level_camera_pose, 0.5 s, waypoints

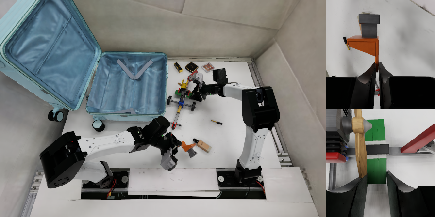R 161 817 567, -82 51 28, 32 0 95, 32. L 69 763 256, 78 61 -13, -61 70 -38, 5. Camera 850, -1 86 51, 100 1 0
R540704392418551528532500595032 L517691314578561487439570462005

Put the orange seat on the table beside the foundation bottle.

R540704392418551528533500595021 L518697313578560484439570462000
